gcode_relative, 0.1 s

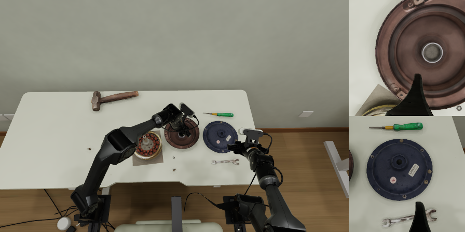R 244 -332 211, 62 -5 -78, -9 -100 -1, 57. L 365 -53 116, 16 -15 -97, -71 -71 -1, 58. Camera -100 -20 1048, 50 -1 -87, 1 -100 1

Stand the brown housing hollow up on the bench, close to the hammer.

T1 G91 G1 X0.0 Y0.0 Z0.0 A0.0 B0.0 C0.0 S57.7
T2 G91 G1 X1.7 Y-3.1 Z-20.8 A0.2 B0.4 C-0.2 S59.1
